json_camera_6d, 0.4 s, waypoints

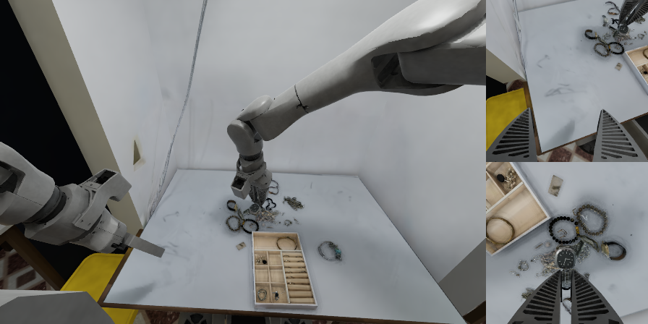R 58 143 720, 15 68 71, -84 -29 45, 17. L -256 200 483, 13 57 81, 93 21 -30, 119. Base. Camera 577, 2 -85 -53
{"right": {"position": [0.058, 0.143, 0.720], "rotation": [-0.515, 0.671, -0.534, -0.844, -0.287, 0.453], "gripper": 0.017}, "left": {"position": [-0.256, 0.200, 0.483], "rotation": [0.340, -0.795, 0.503, 0.931, 0.209, -0.298], "gripper": 0.119}, "base": [0.000, 0.000, 0.000]}

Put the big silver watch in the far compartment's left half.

{"right": {"position": [0.090, 0.176, 0.659], "rotation": [-0.802, 0.521, -0.293, -0.548, -0.445, 0.708], "gripper": 0.000}, "left": {"position": [-0.256, 0.200, 0.483], "rotation": [0.339, -0.794, 0.504, 0.931, 0.209, -0.298], "gripper": 0.119}, "base": [0.000, 0.000, 0.000]}
